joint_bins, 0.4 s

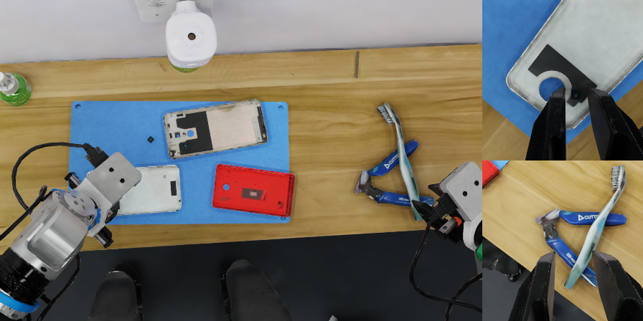R joints 3 -53 -10 14 14 17 59, 236 -298 90, 48 43 -77, 65 -76 -2, 29. L joints -28 38 -37 -5 -13 68 -23, 228 151 18, 22 -16 -96, -70 -72 -4, 17. Camera 144 9 864, 18 -6 -98, 1 -100 6

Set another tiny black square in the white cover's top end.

128 128 128 128 128 128 128 95 127 130 130 119 127 138 126 53
